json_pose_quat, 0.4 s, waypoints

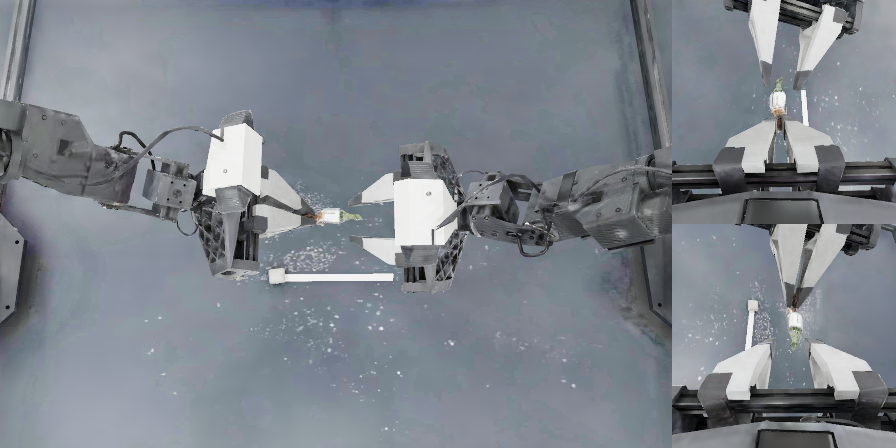R 47 -39 99, 15 80 -58, 96 2 28, 33. L 51 40 100, -1 -80 -59, -100 0 2, 5. Camera -169 -9 788, 29 1 -96, 0 -100 -1
{"right": {"position": [0.047, -0.039, 0.099], "rotation": [0.227, -0.576, -0.677, -0.397], "gripper": 0.033}, "left": {"position": [0.051, 0.040, 0.100], "rotation": [0.324, 0.635, -0.627, 0.313], "gripper": 0.005}}

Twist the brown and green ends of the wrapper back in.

{"right": {"position": [0.051, -0.040, 0.096], "rotation": [0.226, -0.580, -0.675, -0.396], "gripper": 0.012}, "left": {"position": [0.051, 0.039, 0.101], "rotation": [0.326, 0.630, -0.631, 0.314], "gripper": 0.000}}
